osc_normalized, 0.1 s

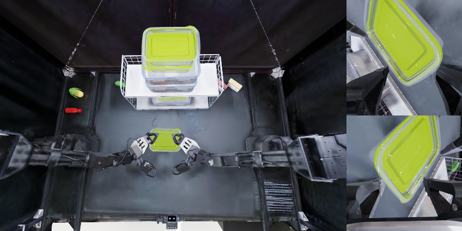R 49 -22 48, 41 63 -65, 37 54 76, 57. L 48 93 47, 42 -61 -67, -39 55 -74, 60. Camera -3 -3 771, 22 0 -97, 0 -100 0

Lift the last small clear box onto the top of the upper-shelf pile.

[0.079, -0.059, 0.000, 0.030, -0.020, -0.030, -0.86, 0.071, -0.050, 0.002, -0.024, -0.018, 0.040, -0.99]
